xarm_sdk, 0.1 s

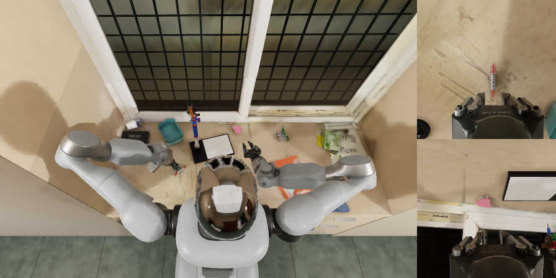R 490 -158 166, 86 21 -47, -24 97 -1, 28. L 387 223 77, 19 -18 -96, 74 67 2, 31. Camera -151 26 1309, 50 2 -86, 0 -100 -2
right.set_servo_cartesian([490.3, -158.4, 165.8, -178.9, 62.1, -165.0])
right.set_gripper_position(235)
left.set_servo_cartesian([386.7, 222.5, 77.1, 179.0, 15.3, 132.2])
left.set_gripper_position(256)

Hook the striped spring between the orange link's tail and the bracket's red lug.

right.set_servo_cartesian([490.4, -158.7, 165.9, -178.9, 62.1, -165.1])
right.set_gripper_position(230)
left.set_servo_cartesian([387.4, 224.9, 64.5, 178.9, 14.8, 132.3])
left.set_gripper_position(246)
